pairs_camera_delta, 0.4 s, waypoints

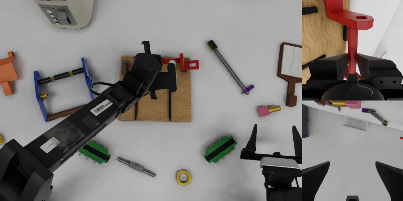R 325 76 637, 10 -94 32, -97 -2 24, 88. L 26 -118 731, 39 -51 77, -11 -86 -51, 16. Camera 759, 0 -24 -97

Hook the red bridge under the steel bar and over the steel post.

L: position x=-7 y=+1 z=+3 rotation rx=+0.0 ry=-0.6 rz=+0.1 grip=-16
